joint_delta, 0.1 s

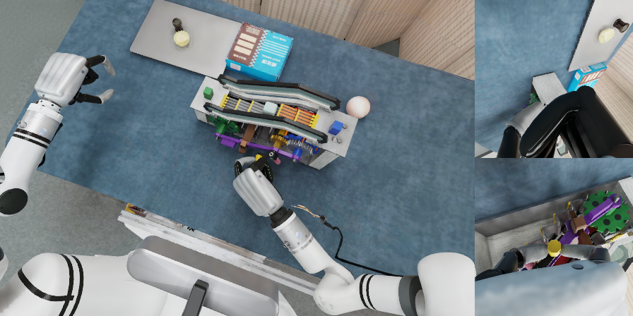R joints 37 -110 -10 -78 -103 78 -92, 299 -3 115, 79 14 -60, 7 94 33, 14, tips 3 101 116, -8 117 144, -14 81 85, -30 80 74, -46 82 66. L joints -4 -70 -9 -99 82 79 9, 346 371 188, 45 -56 -69, 88 16 45, 30, tips 8 95 123, 27 122 145, 22 86 74, 40 82 70, 57 84 62. Camera 138 -5 751, 24 8 -97, 33 -94 1

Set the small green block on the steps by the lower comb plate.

R487500484533491512527486t500500501i500499500l500500500 L500500500500500500500506t500500500i500499500l500500500
